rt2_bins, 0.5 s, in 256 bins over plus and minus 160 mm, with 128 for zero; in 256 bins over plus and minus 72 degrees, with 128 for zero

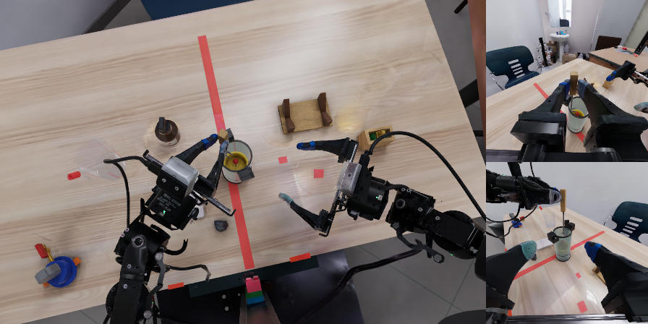R 245 -93 168, 54 83 -14, 84 -55 1, 83. L 307 15 215, 70 -72 -5, -72 -70 0, 12. Camera 148 15 779, 21 -5 -98, -21 -98 1

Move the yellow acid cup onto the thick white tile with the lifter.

0 128 128 128 128 128 128 27 129 130 112 128 128 128 255
